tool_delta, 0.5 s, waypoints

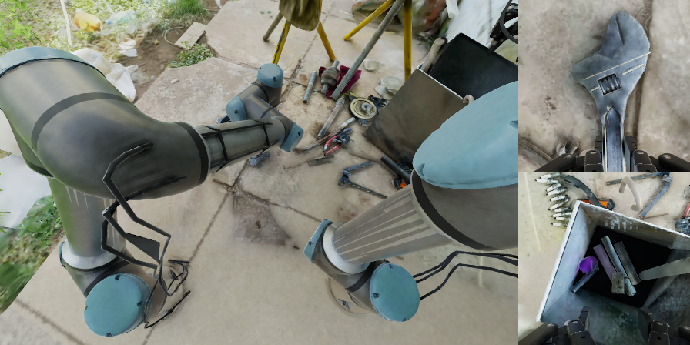R 611 322 472, 19 98 9, -85 12 52, 56. L 44 719 488, 0 100 0, -95 0 31, 26. Camera 736, 2 91 41, 100 -2 0

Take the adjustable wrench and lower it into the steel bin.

R525521394492490490499 L496480391508484508474
